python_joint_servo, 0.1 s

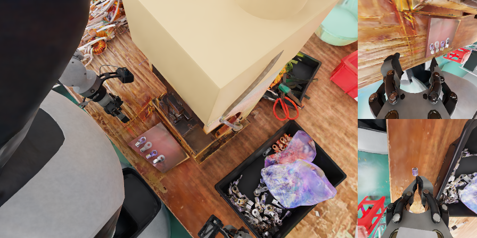R joints -91 -3 51 -110 -87 -37 2, 217 -336 54, 4 35 -94, 98 16 10, 2. L joints 30 -18 20 -122 -17 19 -9, 212 177 77, 17 -47 -87, -7 -88 47, 70. Camera 145 -192 954, 22 24 -95, 75 -67 0
right.servo_j([-1.580, -0.057, 0.892, -1.913, -1.514, -0.652, 0.039])
right.gripper.move(0.002)
left.servo_j([0.517, -0.318, 0.352, -2.130, -0.298, 0.339, -0.154])
left.gripper.move(0.070)

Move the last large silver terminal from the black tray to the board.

right.servo_j([-1.590, -0.063, 0.906, -1.911, -1.112, -0.604, 0.286])
right.gripper.move(0.000)
